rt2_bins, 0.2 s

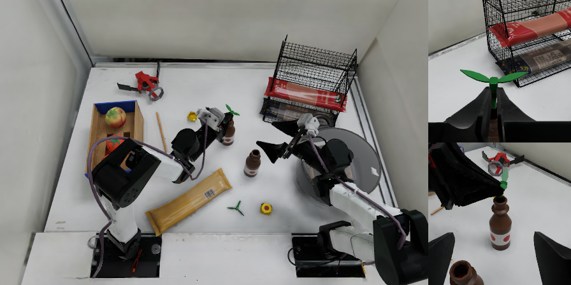R 295 -122 207, 61 79 9, 79 -61 0, 80. L 383 -8 172, 74 -65 16, -66 -75 -4, 7. Camera -155 46 951, 49 -1 -87, 0 -100 1

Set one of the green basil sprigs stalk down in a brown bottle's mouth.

0 128 128 128 128 128 128 23 129 129 123 128 128 128 255
